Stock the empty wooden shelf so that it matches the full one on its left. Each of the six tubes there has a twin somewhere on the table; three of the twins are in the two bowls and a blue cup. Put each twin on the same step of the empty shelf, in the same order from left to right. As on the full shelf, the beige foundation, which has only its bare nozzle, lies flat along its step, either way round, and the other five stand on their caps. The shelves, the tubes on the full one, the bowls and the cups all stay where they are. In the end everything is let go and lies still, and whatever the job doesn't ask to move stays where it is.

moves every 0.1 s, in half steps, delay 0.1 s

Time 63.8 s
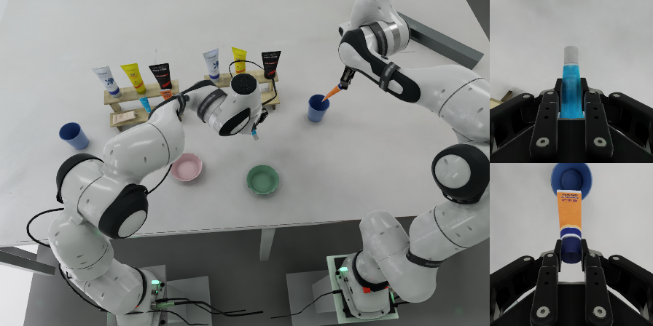C563 R586728437502600498549501587025e624661326 L503758415504597523412515455023e422664314

L503488597542506519490
L504488601542506519490
L506488599542508519490
L507488596540508519490
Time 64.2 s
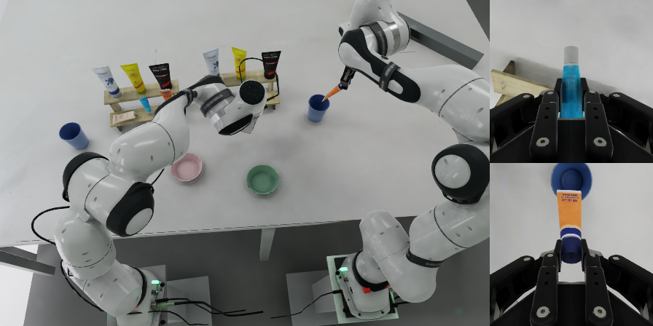C563 R586728437502600498549501587025e624661326 L500756428495590543409513461023e425666316

L506488590538506519490
L508486586538506519490
L509486584536506518490
L510488579533506516490
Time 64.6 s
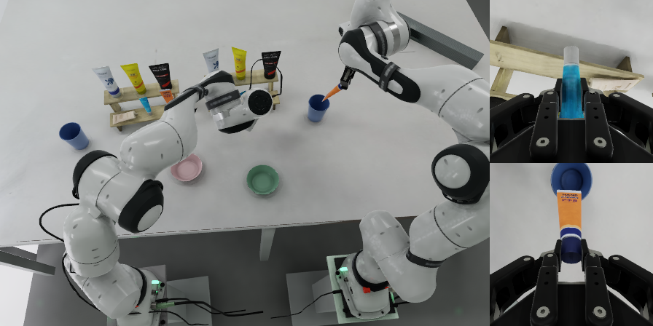C563 R586728437502600498549501587025e624661326 L498754441486579559406509466023e429669319

L510488575531506515490
L511488573529504515490
L510490567529504515490
L512490565527504513490e529534525
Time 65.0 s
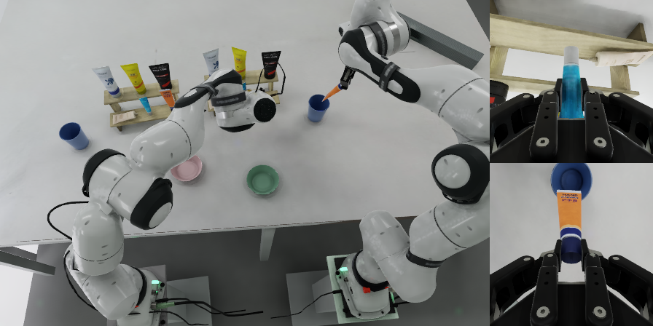C563 R586728437502600498549501587025e624661326 L496753451480568571405505469023e433672321

L513500559525504512490e529536525
L510510555523502512490
L508526543518502509490
L506534535513500506490
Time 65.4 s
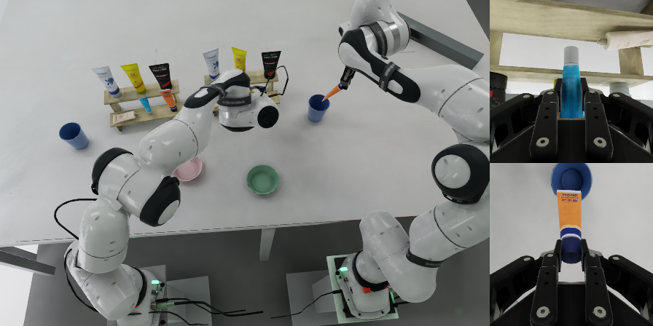C563 R586728437502600498549501587025e624661326 L496753458477558578404501471023e436676324

L511528525509500503490
L513524516506502501490
L515518514
L514518510
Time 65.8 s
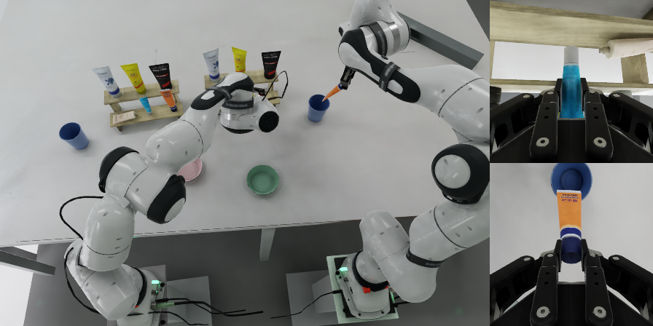C563 R586728437502600498549501587025e624661326 L495759460475555580404500470023e438679326

L516512509
L516512509
L516514509
L516514509
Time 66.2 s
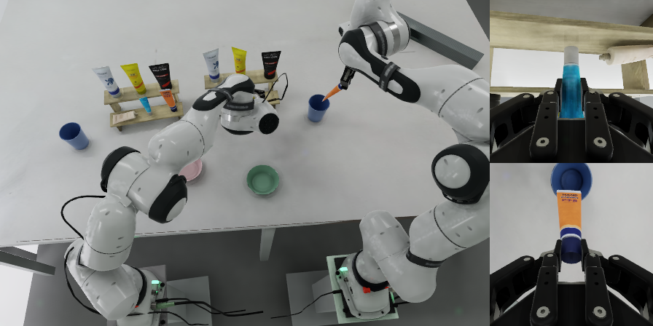C563 R586728437502600498549501587025e624661326 L495761460475555580404500470023e438680327

L516516509
L516516509
L516510509
L516504509
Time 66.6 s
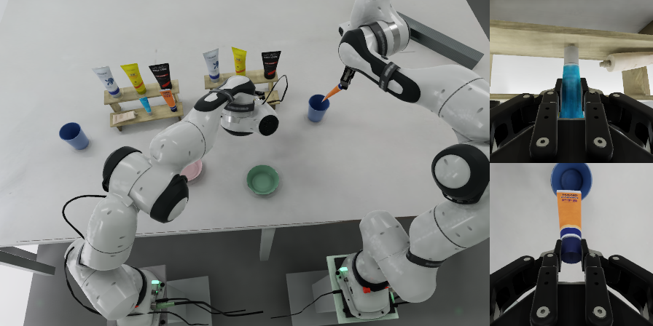C563 R586728437502600498549501587025e624661326 L495763460475555580404500470023e439681327

L516500509
L516500509
L514502508
L509502504
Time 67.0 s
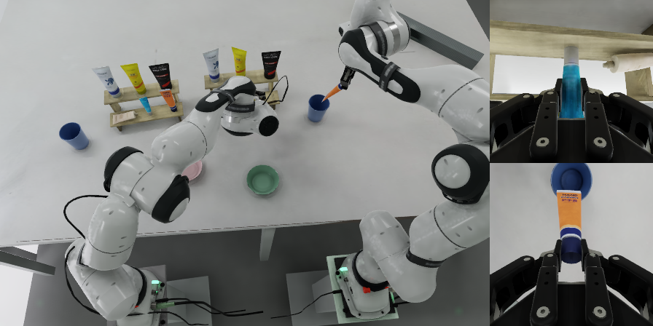C563 R586728437502600498549501587025e624661326 L496763461476554581404501471023e440682327

L505502503
hold
hold
hold
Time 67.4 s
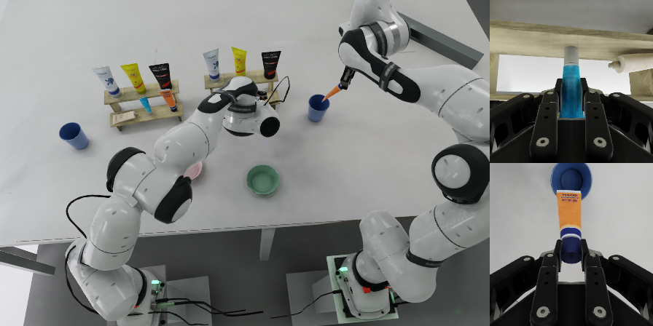C563 R586728437502600498549501587025e624661326 L497764461477553581404501472023e441682327

hold
L498500498500498500540
L498500498500498500540
L498500498500498500540
L498500498500500500539
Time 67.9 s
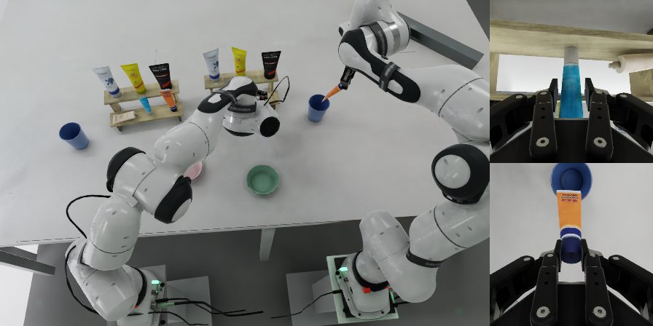C563 R586728437502600498549501587025e624661326 L497764461477553581404501472040e441683327

L498500498498500500527
L498500498498500500515
hold
hold
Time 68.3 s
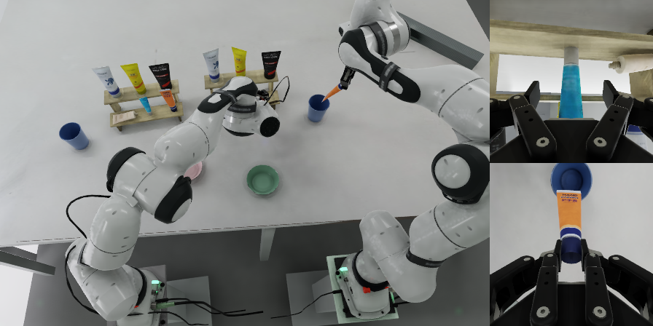C563 R586728437502600498549501587025e624661326 L497764461477553581404501472073e441683327

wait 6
L501498494
L503496491
L503494485
L504492479
L505486473
L504482465
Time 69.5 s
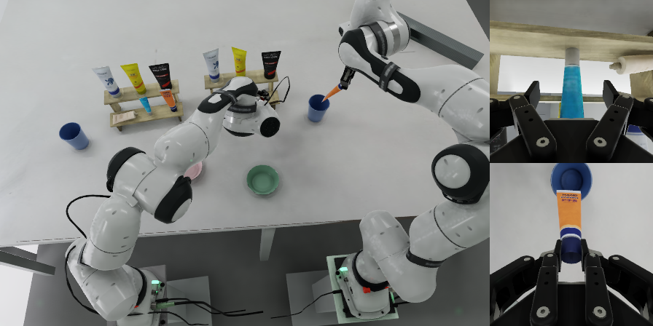C563 R586728437502600498549501587025e624661326 L498764461477553581404501472073e441682327

L504476457
L503474449
L503472436
L501470427
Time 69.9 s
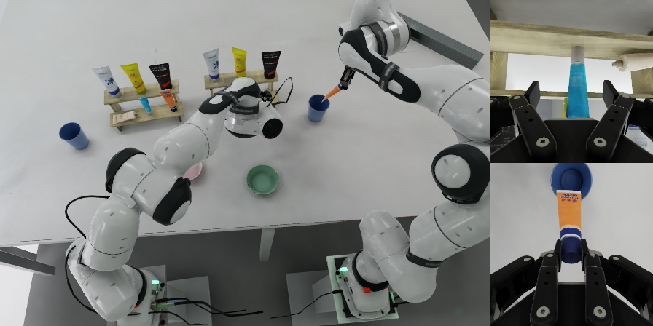C563 R586728437502600498549501587025e624661326 L500762458478553582404502472073e441681326

L502462412495496495500
L502452402491496485500
L495460416491494485500
L483464430485492474485
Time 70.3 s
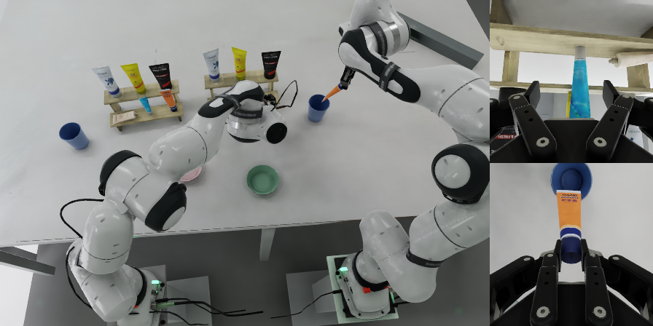C563 R586728437502600498549501587025e624661326 L504757450479555581404503473073e439676321

L475470443479490465485
L477474453476490458487
L478472459473492454500
L478470459471494454500
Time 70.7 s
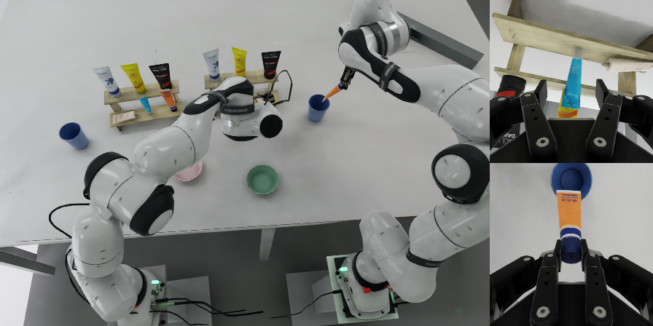C563 R586728437502600498549501587025e624661326 L503752444485565575407517467058e433670317

L480468459469494455500
R485502495501498506490 L482468457470494457500
R470504489502498512490 L485468454470492457500
R441506480506494521490 L488470455470492461500
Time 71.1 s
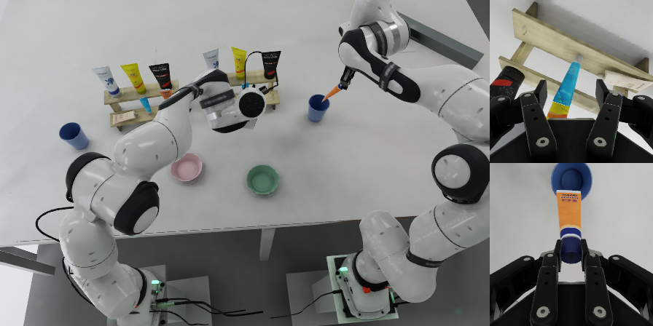C563 R586728437501600498549501587025e624661325 L501747442499577564415533459058e426666316

R420510474510492531490 L488472457473494462500
R424514475512492530490 L491476463479496471500
R418516472512492532490 L492478465481496473500
R409516470511492539490 L494480465479494473500
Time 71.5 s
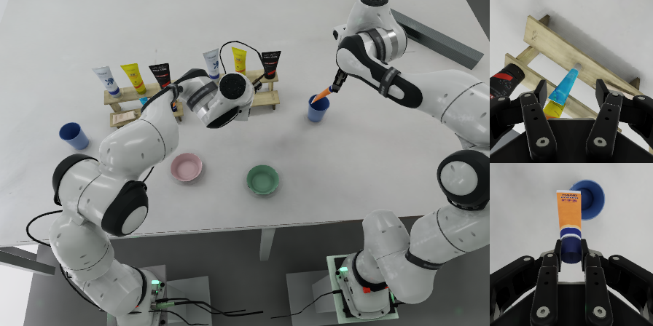C563 R577728434493600502546502589025e625660322 L500743439511584553424541450058e421664314

R401512467512492543490 L494480465479494473500
R396510464513492547490 L490478465479494473500
R394506462513492548490 L487476464477494474500
R395504460513492548490 L487476462475494476500
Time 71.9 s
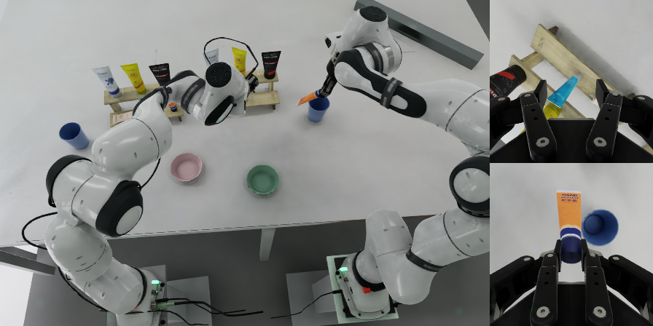C563 R564731431479598507541502591025e630661319 L500740437521587545433546442058e418663314

R394500456513492548490 L487476460475494476500
R392498453513492548490 L489474461475494476500
R398496452513494547490 L490474465475494476500
R398494452513494547490 L492472465473494474500
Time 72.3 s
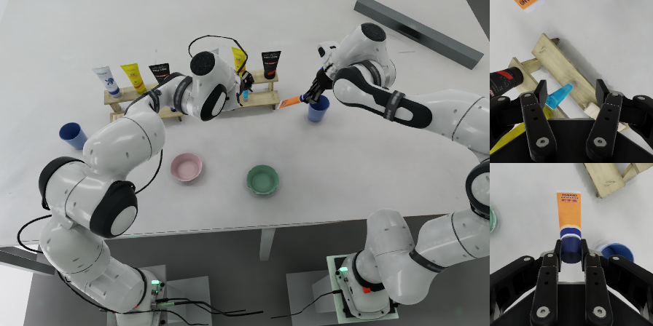C563 R550734427462592513536502593025e638664318 L498738434531588535441547434058e416661312

R397492450513494547490 L492468467471492473500
R414488455509494541490 L497470470476494478500
R414488453509494541490 L497466472473494474500
R410486453511494541490 L501462469468494471500
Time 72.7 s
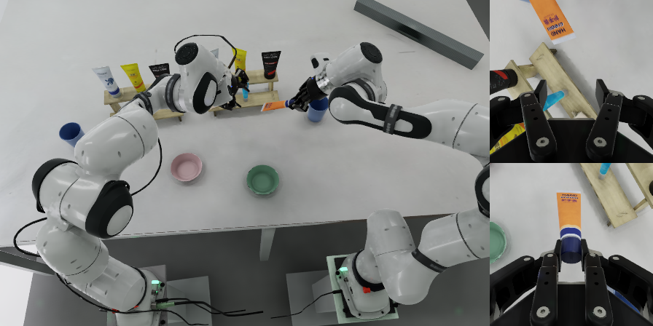C563 R538736423448584518533500595025e642667318 L497735431540588525451544425058e414661312

R406484454512492543490 L498460468464492468500
R408486454509492541490 L495456470462492468500
R421486459509492537490 L497456470460492469500
R430486464508492533490 L497454472460492469500
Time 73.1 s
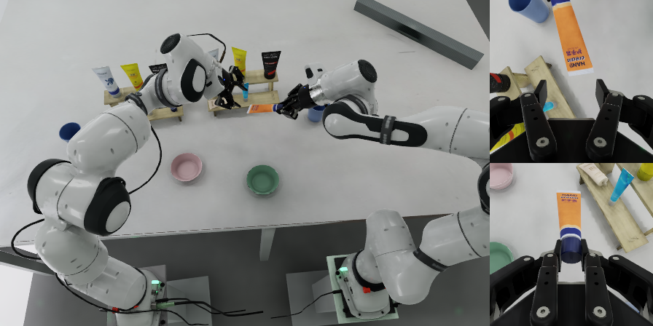C563 R526736419437575522531498595025e644669320 L496730428553584511462535415058e412660312

R446484469505494530490 L499456474460492469500
R455482474505494526490 L500460478460490469500
R469480477504494522490 L501464482458490473500
R478478482503494518490 L503468485459490475500
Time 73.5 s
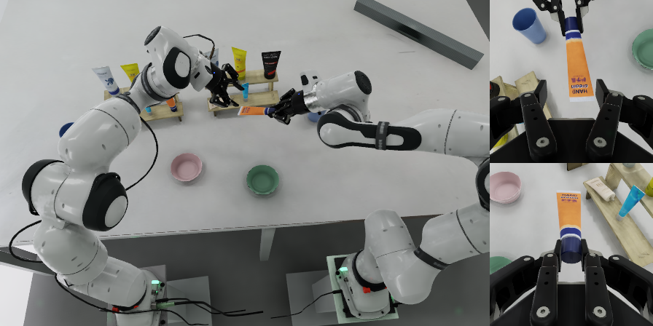C563 R520737416431569523530498595025e645670323 L494724424565576497469523407058e410661313

R485478484503494516490 L506472489461492477500
R485478486503494516490 L511476492463492478500
R485478486503494514490 L521490492468492481500
R485480484503494514490 L531498492471494485500
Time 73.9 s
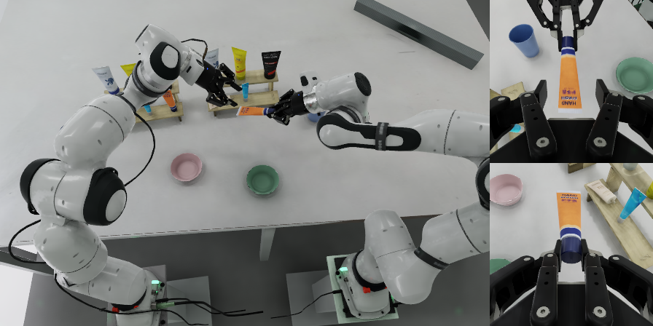C563 R519737416430568523530498595025e645671323 L493720421573567487475509404058e408661315

R487482486501496514490 L531502494478496490500
R492486489500496510490 L532504496484498493500
R497490494499498508490 L532504498489498494500
R500494498 L532504498491498496500
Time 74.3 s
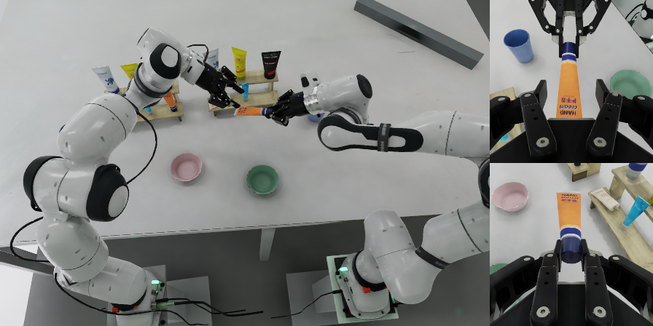C563 R517735414427564522528499596025e648673324 L496722420576562483476502403058e409662318

L532504498493498495500
L528504499493498497500
L529504501495496497500
L531506501495496497500
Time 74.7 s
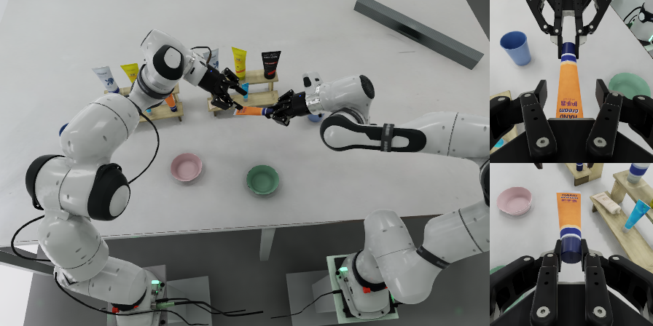C563 R517734414425562521527500596025e650675325 L498723419576562481475501403058e409663318

R501502504 L531506502495496497500
R503502504 L527506503495496497500
R503502504 L521504504496496499500
R503502504 L520502507496494499500
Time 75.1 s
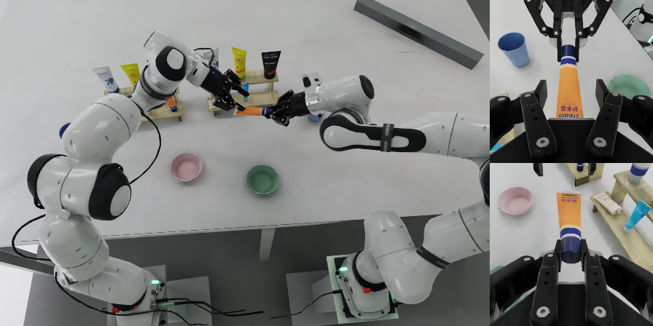C563 R517734414425562521527500596025e650675325 L499724418577561480475500403058e410663319

R503502504 L518500507498494498500
R503502504 L517498505498494498500
R503502504 L515500503
R503502504 L509500503
